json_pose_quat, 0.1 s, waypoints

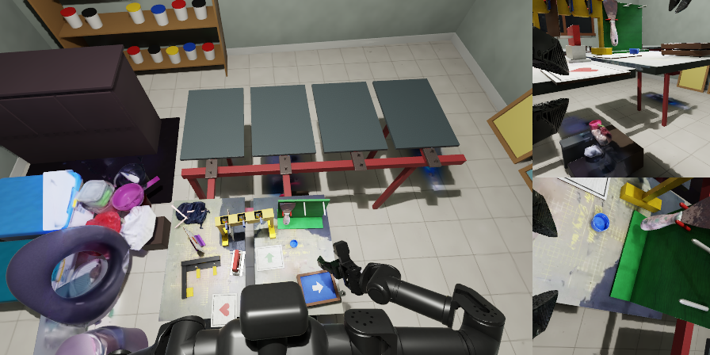R 311 -263 162, 55 17 -82, 29 -96 -1, 63. L 32 275 2, 73 -62 -28, -21 19 -96, 29. Camera 66 -2 1351, 48 0 -88, -4 -100 -2
{"right": {"position": [0.311, -0.263, 0.162], "rotation": [0.047, -0.943, -0.139, -0.298], "gripper": 0.063}, "left": {"position": [0.032, 0.275, 0.002], "rotation": [0.253, -0.333, 0.728, -0.543], "gripper": 0.029}}

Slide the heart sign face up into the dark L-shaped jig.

{"right": {"rotation": [0.049, -0.944, -0.138, -0.296], "gripper": 0.062}, "left": {"position": [0.028, 0.274, 0.003], "rotation": [0.248, -0.333, 0.726, -0.548], "gripper": 0.030}}
